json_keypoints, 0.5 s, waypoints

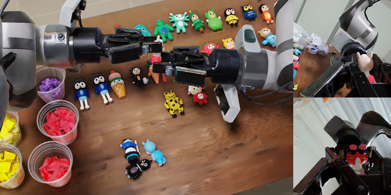R 414 -106 201, 33 94 7, -82 25 51, 54. L 435 -111 233, -30 -95 5, -81 28 52, 29. Camera -20 44 864, 47 -14 -87, -28 -96 0
{"right": {"points": [374.7, -219.2, 193.4, 444.1, -115.2, 182.6, 383.3, -96.9, 220.3]}, "left": {"points": [470.8, 3.3, 227.0, 414.8, -104.0, 246.0, 454.7, -118.0, 220.3]}}

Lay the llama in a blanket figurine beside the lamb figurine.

{"right": {"points": [374.7, -220.4, 192.1, 444.5, -116.6, 181.5, 383.8, -98.2, 219.3]}, "left": {"points": [471.6, 3.8, 226.3, 427.2, -107.6, 237.5, 443.4, -113.3, 227.2]}}
